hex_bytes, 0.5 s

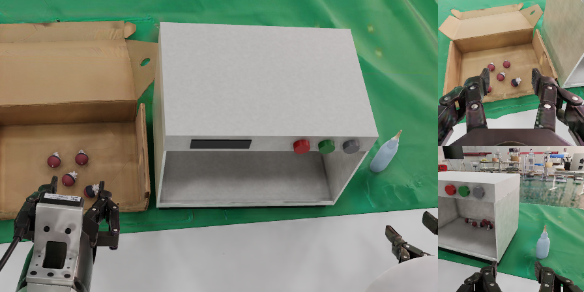R 391 770 384, -36 44 83, 92 0 40, 60. L -81 732 389, -1 52 85, 100 5 -2, 54. Camera 886, 12 83 54, 99 -14 0

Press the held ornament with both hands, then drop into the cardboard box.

8008008008008008007E97F981070980C84A7797F1
